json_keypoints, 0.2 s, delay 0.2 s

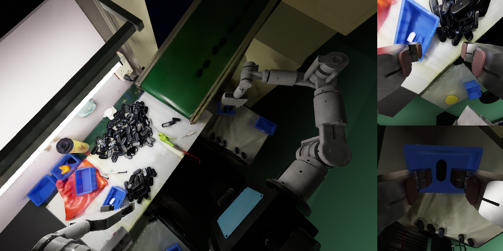R 445 -492 -165, 0 -1 -100, -77 -64 1, 53. L 440 453 113, -8 0 -100, -63 -77 5, 102. Camera 383 5 1037, 14 -15 -98, -70 -72 1
{"right": {"points": [445.8, -491.3, -44.6, 473.8, -468.8, -164.8, 417.1, -515.6, -164.3]}, "left": {"points": [450.5, 452.4, 232.5, 401.8, 405.6, 116.1, 479.1, 499.8, 109.8]}}

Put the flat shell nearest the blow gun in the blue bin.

{"right": {"points": [446.7, -491.5, -21.0, 474.7, -468.8, -141.2, 418.2, -515.6, -140.8]}, "left": {"points": [450.4, 452.4, 232.5, 401.7, 405.6, 116.0, 479.1, 499.7, 109.8]}}
